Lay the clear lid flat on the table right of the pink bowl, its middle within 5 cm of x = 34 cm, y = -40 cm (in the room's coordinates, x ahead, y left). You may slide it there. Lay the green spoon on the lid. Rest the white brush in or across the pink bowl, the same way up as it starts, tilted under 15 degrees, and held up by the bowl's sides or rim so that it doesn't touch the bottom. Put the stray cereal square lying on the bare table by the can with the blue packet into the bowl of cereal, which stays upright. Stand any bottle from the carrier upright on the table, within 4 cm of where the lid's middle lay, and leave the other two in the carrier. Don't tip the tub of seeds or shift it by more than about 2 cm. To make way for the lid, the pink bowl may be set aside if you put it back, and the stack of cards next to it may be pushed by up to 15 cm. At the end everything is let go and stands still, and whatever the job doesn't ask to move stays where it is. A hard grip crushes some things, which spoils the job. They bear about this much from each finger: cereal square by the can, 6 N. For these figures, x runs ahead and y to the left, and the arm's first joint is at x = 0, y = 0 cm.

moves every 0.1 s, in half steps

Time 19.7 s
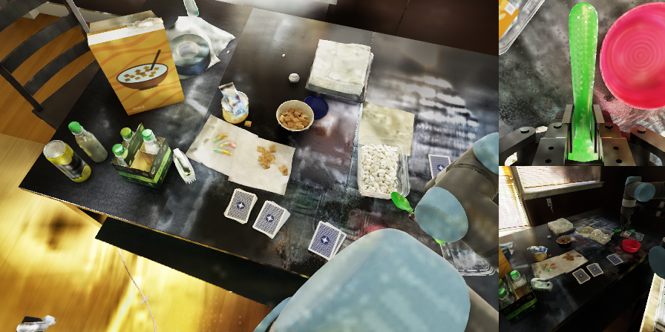C563 R606684310500600500422500438014

R654504471500532500490
R652506472500532500490
R649508472499532502490
R626530476499526502490
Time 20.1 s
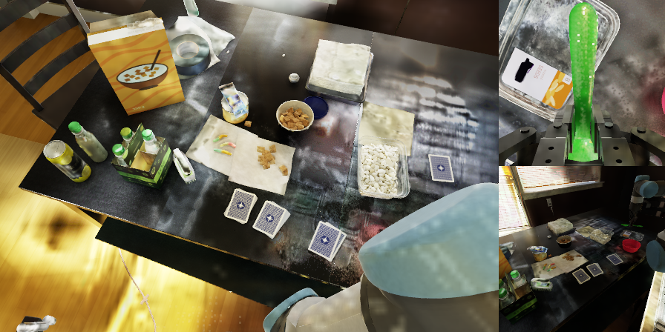C563 R633684305500600500411500455014

R606550480499518502490
R561580487500508500490
R532592494
R507588497
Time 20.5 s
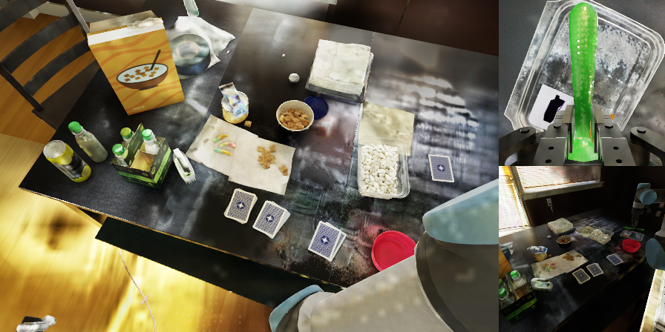C563 R644697304500600500408500460014

R501574498
R498554499
R497542498
R497530498
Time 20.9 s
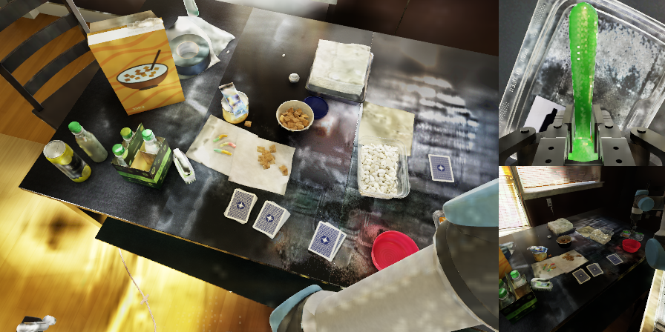C563 R645706304500600500408501460014

R497528498
R497518498
R497512498
R497506498
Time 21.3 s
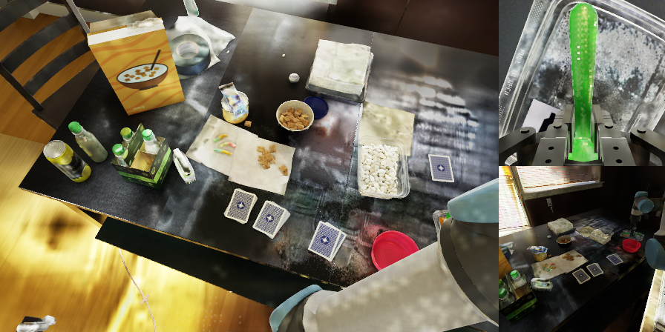C563 R644708304500600500408500460014

R497506498
R497506498
R498504499
hold
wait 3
